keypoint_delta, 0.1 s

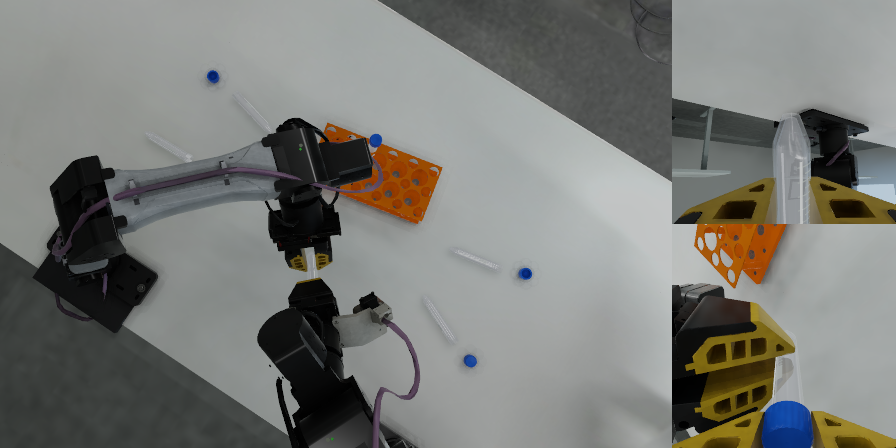R -31 776 -31, -8 80 59, 18 60 -78, 20. L -37 824 15, 10 73 -68, 99 -1 13, 13. Camera 971, 0 100 9, 100 0 0

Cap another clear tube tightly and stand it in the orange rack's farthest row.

R495495500519499501510495507 L499499502494500500520500503
